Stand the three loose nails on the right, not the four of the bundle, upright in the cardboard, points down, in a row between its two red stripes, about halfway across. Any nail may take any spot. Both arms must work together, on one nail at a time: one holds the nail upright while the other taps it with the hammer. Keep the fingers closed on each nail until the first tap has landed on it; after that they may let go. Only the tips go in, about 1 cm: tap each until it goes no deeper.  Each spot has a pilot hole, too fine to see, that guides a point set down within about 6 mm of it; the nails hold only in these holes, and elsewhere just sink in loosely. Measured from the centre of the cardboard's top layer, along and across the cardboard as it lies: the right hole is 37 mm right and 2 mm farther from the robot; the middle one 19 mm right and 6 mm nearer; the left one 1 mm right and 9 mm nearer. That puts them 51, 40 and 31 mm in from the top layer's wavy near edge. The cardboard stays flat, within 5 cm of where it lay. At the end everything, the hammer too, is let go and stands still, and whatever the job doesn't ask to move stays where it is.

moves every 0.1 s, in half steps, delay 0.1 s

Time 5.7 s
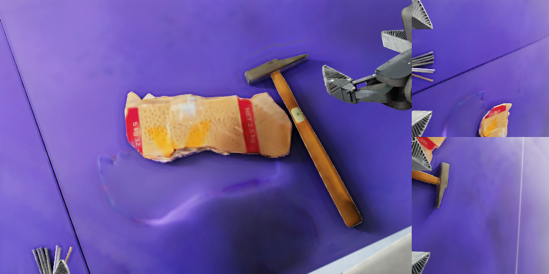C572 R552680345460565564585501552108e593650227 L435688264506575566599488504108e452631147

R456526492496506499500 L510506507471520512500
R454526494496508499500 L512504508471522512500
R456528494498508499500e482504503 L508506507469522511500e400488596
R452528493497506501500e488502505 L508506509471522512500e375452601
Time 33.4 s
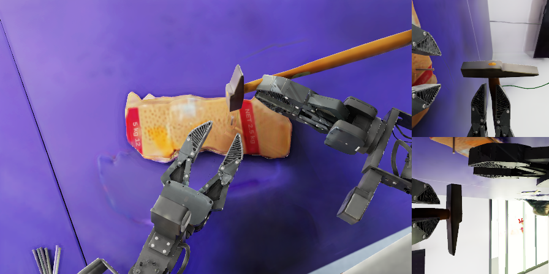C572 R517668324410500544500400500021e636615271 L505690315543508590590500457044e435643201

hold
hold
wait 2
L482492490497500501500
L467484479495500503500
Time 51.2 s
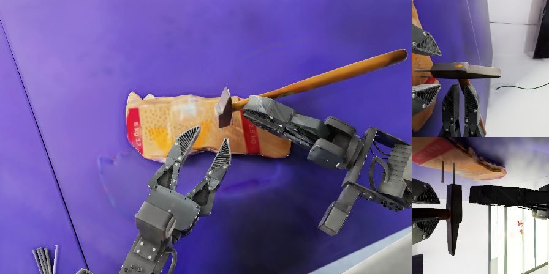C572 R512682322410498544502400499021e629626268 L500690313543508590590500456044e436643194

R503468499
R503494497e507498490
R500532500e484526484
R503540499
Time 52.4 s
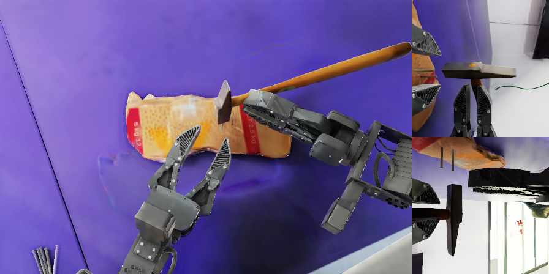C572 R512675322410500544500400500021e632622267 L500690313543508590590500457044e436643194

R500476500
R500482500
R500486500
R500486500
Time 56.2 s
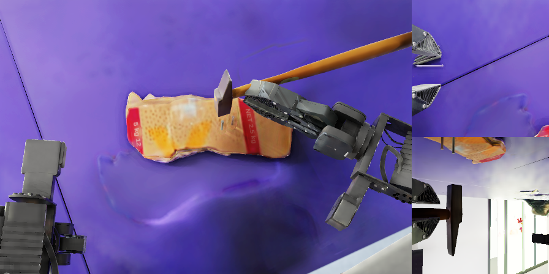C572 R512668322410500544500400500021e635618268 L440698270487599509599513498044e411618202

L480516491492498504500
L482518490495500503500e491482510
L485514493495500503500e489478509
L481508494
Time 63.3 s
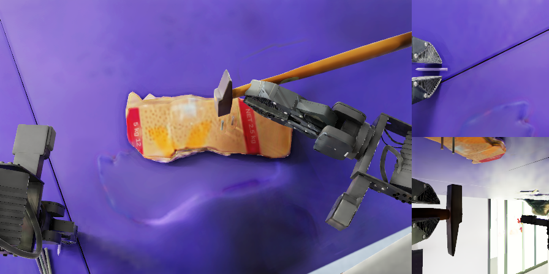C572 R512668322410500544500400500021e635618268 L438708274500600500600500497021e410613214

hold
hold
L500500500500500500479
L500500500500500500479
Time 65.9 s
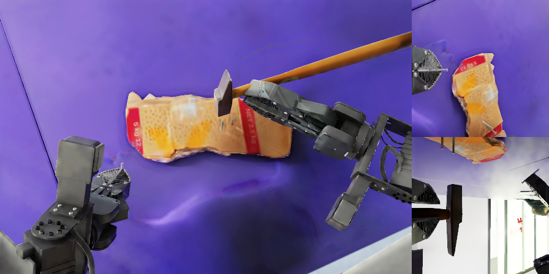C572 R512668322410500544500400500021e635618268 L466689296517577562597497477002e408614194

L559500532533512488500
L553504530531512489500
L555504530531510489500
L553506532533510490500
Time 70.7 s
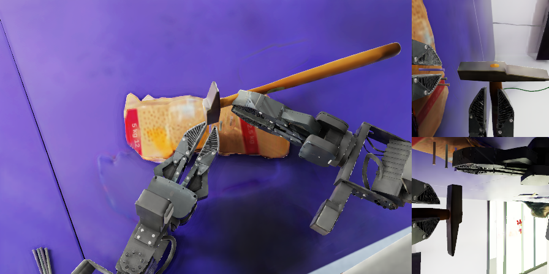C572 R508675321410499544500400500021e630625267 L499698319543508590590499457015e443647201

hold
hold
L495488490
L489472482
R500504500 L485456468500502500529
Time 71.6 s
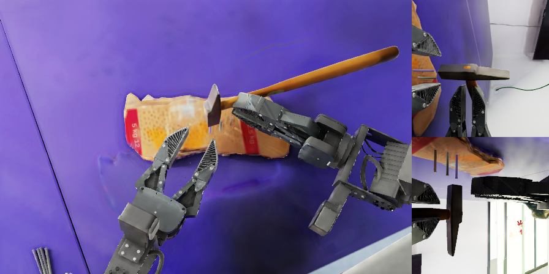C572 R509680322410499544501400500021e629627266 L495690312544508590590499456043e434642193

R498496499
R503466497 L504498501
R503494497e507498490 L504498501
R500532500e482524486
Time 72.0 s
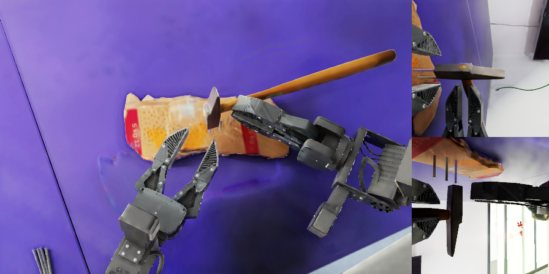C572 R508680322410500544500400500021e628628266 L496690312544508590590500456044e435642192

R503540499
R500518500
R503490499
R503468499
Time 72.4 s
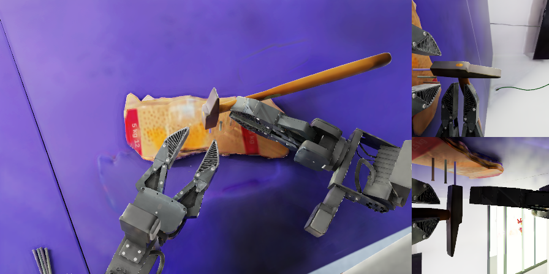C572 R508682322410499544501400500021e627629265 L496690312544508590590499456044e435643192

R505454497
R501466498
R500474500
R500474500
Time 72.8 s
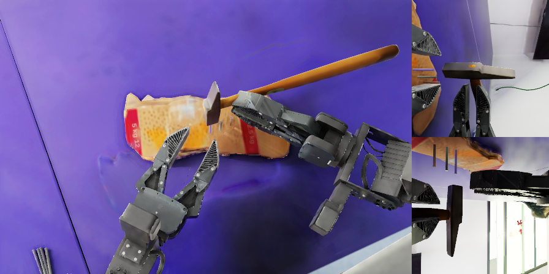C572 R508676321410500544500400500021e630626265 L496690312544508590590499456044e435643192

R499470502
R500476500
R500480500
R500484500
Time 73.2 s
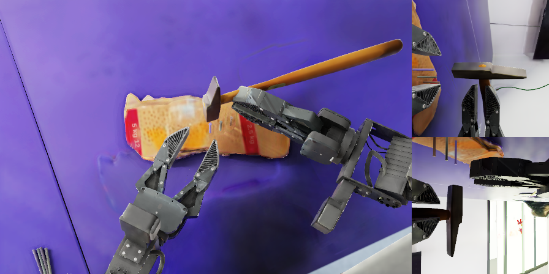C572 R508671322410500544500400500021e632624266 L496690312544508590590499456044e435643192

R500486500
R500486500
R500486500
R500486500
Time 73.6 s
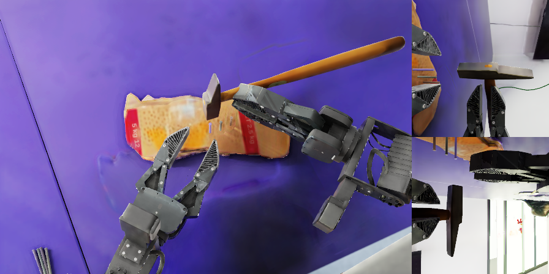C572 R508669321410500544500400500021e632623266 L496690312544508590590499456044e435643192

R500490500
R500494500
hold
hold
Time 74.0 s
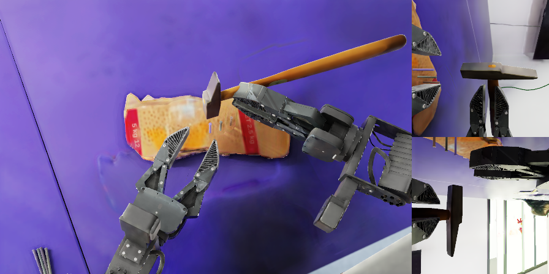C572 R508668321410500544500400500021e633622266 L496690312544508590590499456044e435642192

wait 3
R503504503494506498490 L499496497
R506506506488512498490 L497494495497500501500
R510510507480518498490 L494494494
R513514511472524495490 L494494494496500501500
R513514511470526497490 L494494494
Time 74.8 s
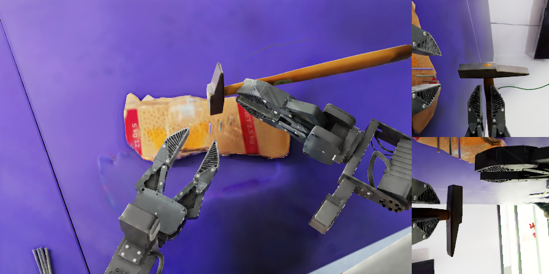C572 R510670324416507553498401511021e634622264 L496688311544510589590499456044e433641191

R512510508472526497490 L494492494497500501500
R512512508471526499490 L494494494497498503500
R512510508472526502490 L494494494
R511510510472528503490 L496492492497500501500
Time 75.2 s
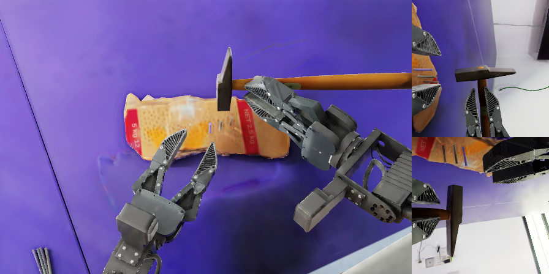C572 R514674327428522565500405532021e634624259 L495687310543512589590499456044e431640190

R511510510471528505490 L496494492495500503500
R510510509472526508490 L496494492
R511510512473526506490 L496492492497500501500
R511510512473526506490 L494494494496500501500
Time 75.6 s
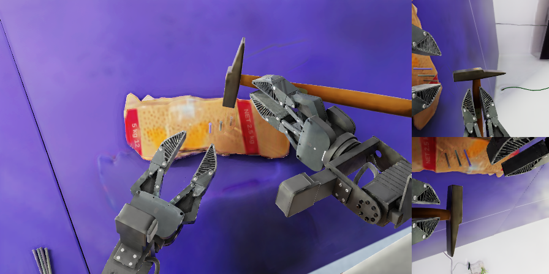C572 R518677330441536572510414550021e630629254 L495685309543515589590499456044e429638188

R508508513472528508490e464540463 L494492494
R510508514473528512490e460540460 L493492496497500503500
R510506514474528517490 L493492496
R512510514476528515490 L493490496497500501500
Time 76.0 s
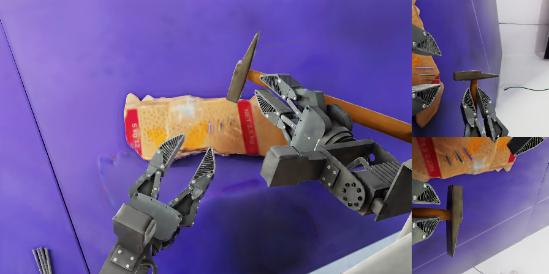C572 R521680332453548574526427563021e623637247 L494684307543517588590499456044e426636187

R512508514476528515490 L493492496497500501500
R510510514474526515490 L493492496497500503500
R511506518476528515490 L493492496
R510510520479528519490 L493490496497498501500
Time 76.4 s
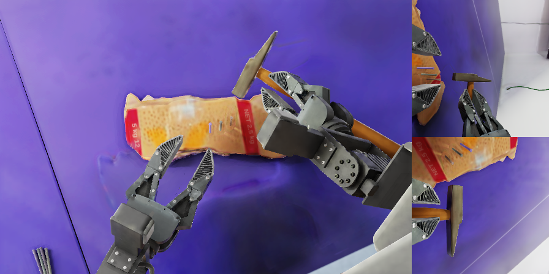C572 R525684334463558573545443569021e615643241 L493683306543520588590499456044e424634186

R507516519481528521490 L493492496495498503500
R513526519481528521490 L495490496
R514530515478528522490 L493490496
R516530516478528522490 L493492496497500501500
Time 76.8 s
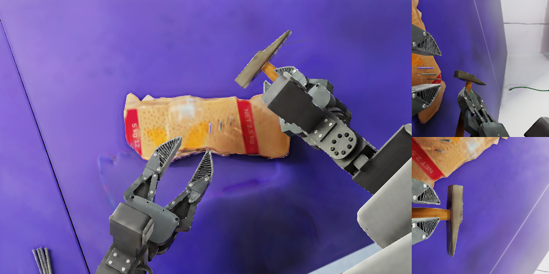C572 R527689337468564570565461565021e603648235 L493681305543522588590499456044e422632185

R516532516481528521490 L493494496495500503500
R513536517483528522490 L492490498
R512536516486526523490e466506487 L492490498
R506524513493518517490e490502499 L492494498497500501500
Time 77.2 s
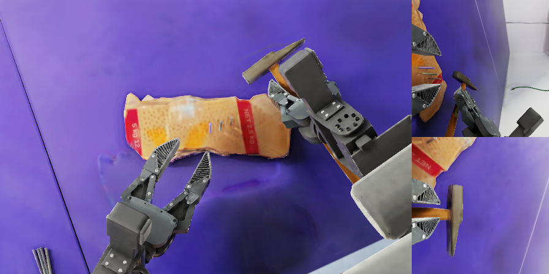C572 R530696339471569566581481555021e593651230 L492680304543524587590499456044e421630184

R509520511495512509490 L494498498
R504520508495510509490 L494496500
R500518506497508510490 L496496501
R500514506498508508490e513498511 L496496501
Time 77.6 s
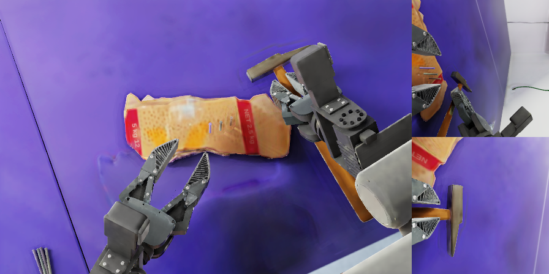C572 R532701342472569566587490547021e591651229 L492679303543526586590499456044e420629184

R499516502496506507490e522498516 L496498501
R502510507 L494500500499498502500
R499504508501504504490 L494498500
R498506506499504504490 L496498499
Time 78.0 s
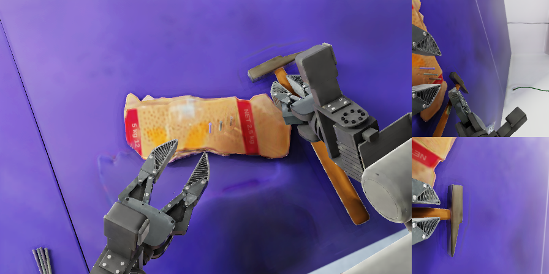C572 R533704342472570566589494545021e593651230 L492679303543526587590499456044e420629184

R499510504498504506490e520498515
R497508503e531496521
R500502506
R493498502
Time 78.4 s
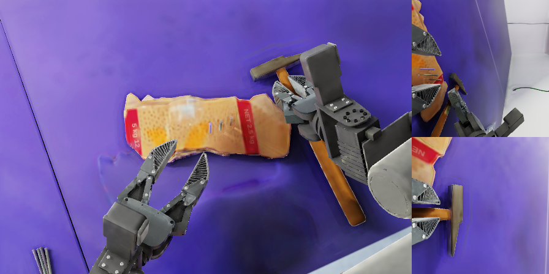C572 R533705342472570565591496542021e596650232 L491679303542526587590499456044e419629184

R491496501
R493496502
R493498502
hold
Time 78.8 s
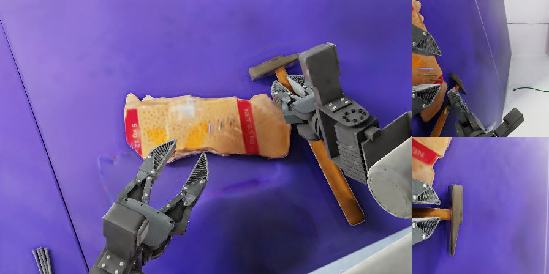C572 R533705342472570566590496543021e596650232 L491679303542526587590499456044e419628184

hold
hold
R500502500
R500506500
R500508500
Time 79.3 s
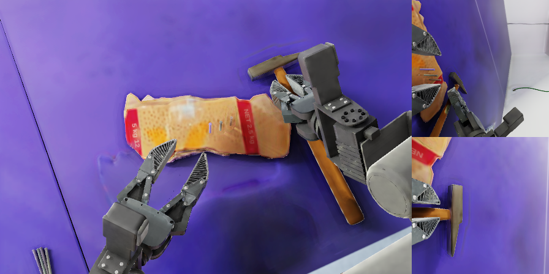C572 R532705342472570566590497543021e596650233 L491679303542526587590499456044e419628184

R501508498e524496518
R501506498e531494522
R504508501
R502506501500502500519
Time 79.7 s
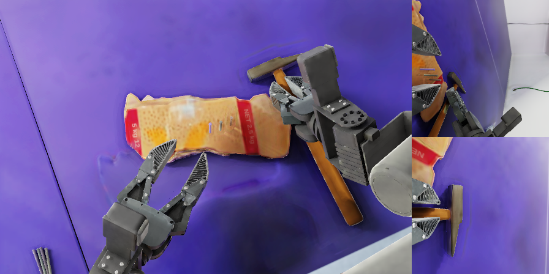C572 R532706342471570566590497543021e599650235 L491679303542526587590499456044e419628184

R503504499498502499519
R503504499498500499516e504498506
R503504497498500499506
R503506497
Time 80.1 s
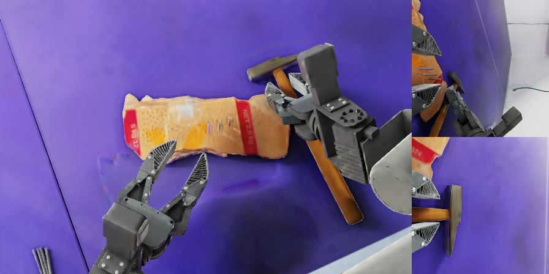C572 R532706343471569566590497543037e600650235 L491679303542526587590499456044e419628184

R502508494
R501506496
R501506496
R501504496
R501504496
R501504496
R501502498
R501502498
R500500500
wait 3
R500486500
R500470500
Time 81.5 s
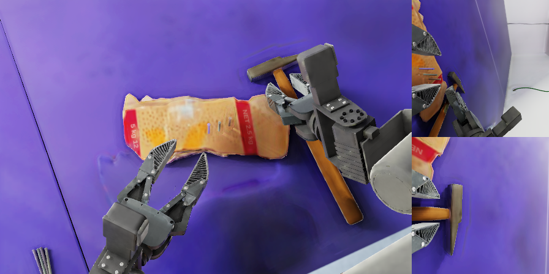C572 R532706342472570565590497543038e600650236 L491679303542526587590499456044e419628184

R503442499
R506422500e513496504
R509418490e517494499
R518422485
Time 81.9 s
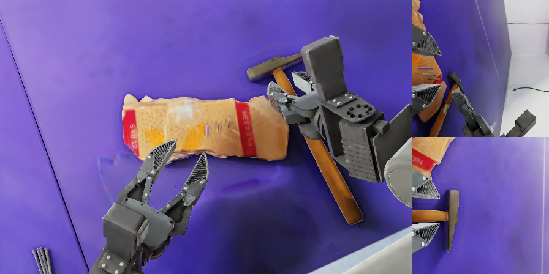C572 R532697339471571564590498543038e601649236 L491679303542526587590499456044e419628184

R513450492
R507476504
R504494506
R502492507
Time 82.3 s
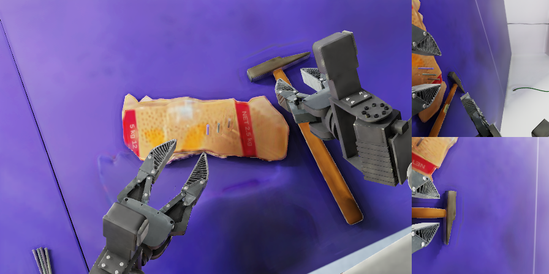C572 R534690337472571565590497543038e602649235 L491679303542526587590499456044e419628184

R502492507
R502492507
R500492506
R501494504
R501496504
hold
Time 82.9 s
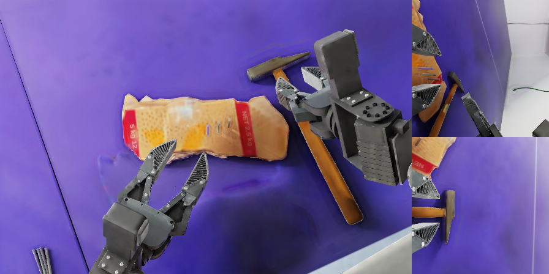C572 R534689337472570565590497543038e602649235 L491679303542526587590499456044e419628184

hold
hold
hold
hold
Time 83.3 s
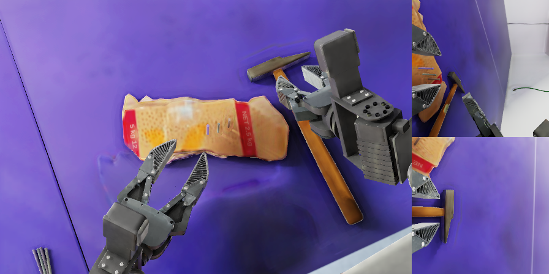C572 R534689338472570565590497543038e602649235 L491679303542526587590499456044e419628184

hold
hold
hold
hold
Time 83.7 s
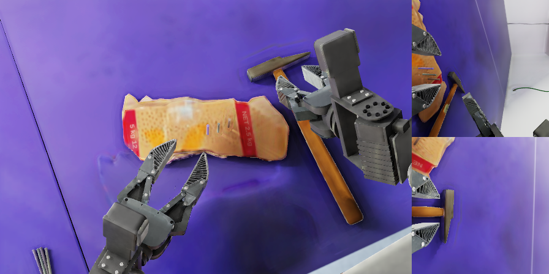C572 R534689338472570565590497543038e602649235 L491679303542526587590499456044e419628184

hold
hold
hold
hold
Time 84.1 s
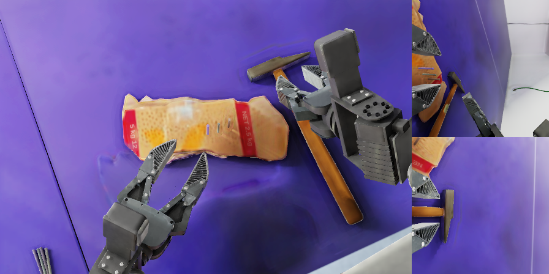C572 R534689338472570565590497543038e602649235 L491679303542526587590499456044e419628184

done
